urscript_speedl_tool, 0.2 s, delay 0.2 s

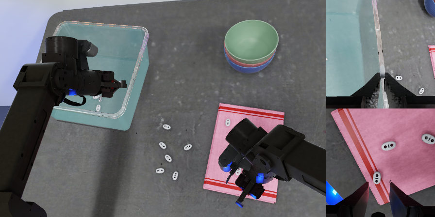R 100 779 212, -8 100 5, 63 1 77, 25. L -219 649 431, 39 81 44, 91 -26 -33, 5. Camera 844, -13 87 48, 99 15 0

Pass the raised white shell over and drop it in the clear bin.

speedl(in_tool([0.001, -0.001, 0.004, 0.01, -0.01, -0.02]), a=5) # right
rq_move(178) # right
speedl(in_tool([-0.041, -0.222, 0.197, 0.42, -0.31, 0.00]), a=5) # left
rq_move(255) # left
